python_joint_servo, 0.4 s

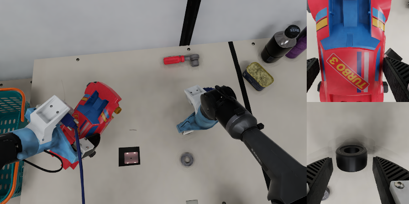R joints 15 101 -67 0 59 0, 311 -203 33, 0 0 -100, 26 -97 0, 60. L joints -14 78 -63 -26 53 47, 321 136 174, 38 -42 -82, -74 -67 0, 94. Camera 169 -44 723, 33 -3 -94, -11 -99 -1
right.servo_j([0.264, 1.770, -1.161, -0.003, 1.031, 0.002])
right.gripper.move(0.060)
left.servo_j([-0.240, 1.360, -1.095, -0.446, 0.920, 0.813])
left.gripper.move(0.094)

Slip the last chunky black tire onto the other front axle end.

right.servo_j([0.267, 1.464, -0.638, -0.020, 0.321, 0.019])
left.gripper.move(0.053)
